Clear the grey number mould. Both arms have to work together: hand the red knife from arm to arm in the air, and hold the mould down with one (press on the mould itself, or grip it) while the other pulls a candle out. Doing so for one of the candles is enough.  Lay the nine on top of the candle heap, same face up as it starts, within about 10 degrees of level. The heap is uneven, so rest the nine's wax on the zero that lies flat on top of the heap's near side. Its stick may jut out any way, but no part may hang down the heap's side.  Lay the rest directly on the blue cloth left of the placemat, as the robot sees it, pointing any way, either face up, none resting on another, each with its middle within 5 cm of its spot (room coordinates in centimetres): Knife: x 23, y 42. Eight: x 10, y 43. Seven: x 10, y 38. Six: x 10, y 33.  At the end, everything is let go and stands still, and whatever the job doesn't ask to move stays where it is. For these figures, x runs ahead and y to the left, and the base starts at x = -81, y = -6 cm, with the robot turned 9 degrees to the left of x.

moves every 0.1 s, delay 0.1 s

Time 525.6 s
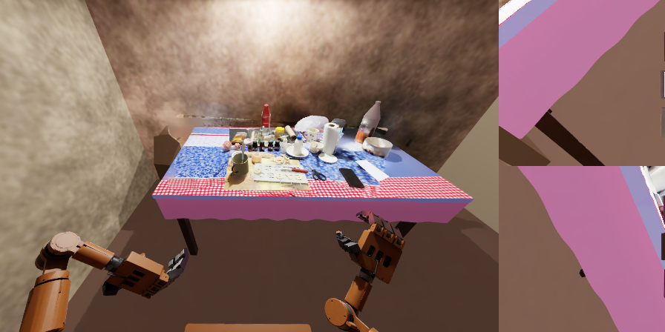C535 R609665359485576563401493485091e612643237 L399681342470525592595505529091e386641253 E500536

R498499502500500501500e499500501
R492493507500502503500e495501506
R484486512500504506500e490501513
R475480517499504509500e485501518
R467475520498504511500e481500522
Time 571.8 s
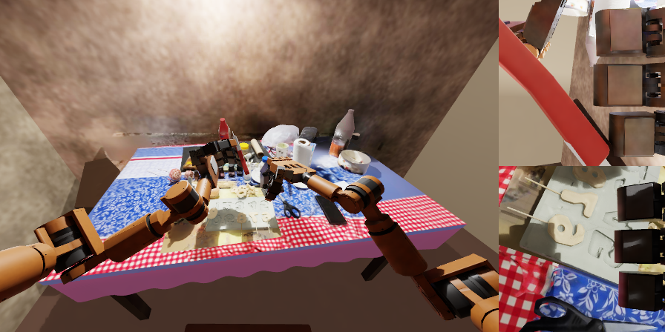C535 R523621373479589460469455416043e620621288 L490575397593464496528567569016e398607301 E500536

R529512495506491494500e529499488
R529509497506492495500e527498488
R529506498506494496500e526497488
R529503500506495497500e525497487
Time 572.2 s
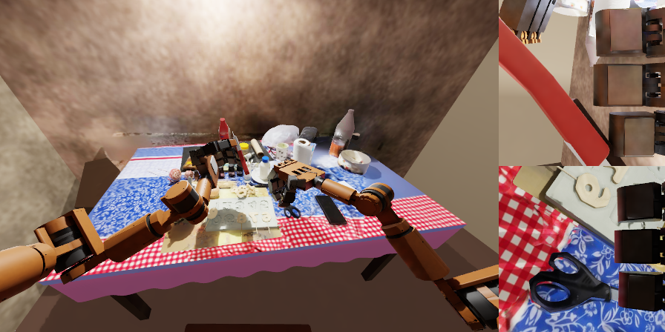C535 R536626371493594467477466409043e631620284 L490575397593464496528567569016e398607301 E500536

R530501503507496497500e524496487
R528499503507498498500e522496488
R527499504506499498500e520496488
R526498505505499498500e517496490
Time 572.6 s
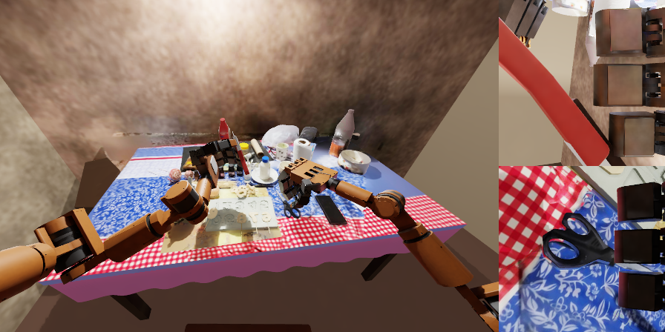C535 R547626372499597476480476405043e640619279 L490575397593464496528567569016e398607301 E500536

R523497504504500500500e515496490
R520498504504501500500e513497491
R516498504503501499500e510497493
R512498503502501499500e507498496
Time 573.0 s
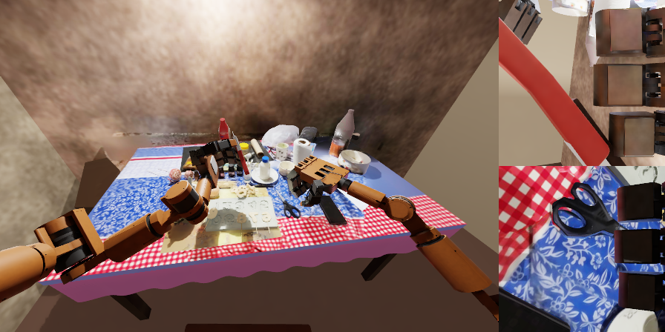C535 R558625374501599484480485403043e647617275 L490575397593464496528567569016e398607301 E500536

R507499502e504499497
R502500501e502500499
hold
hold
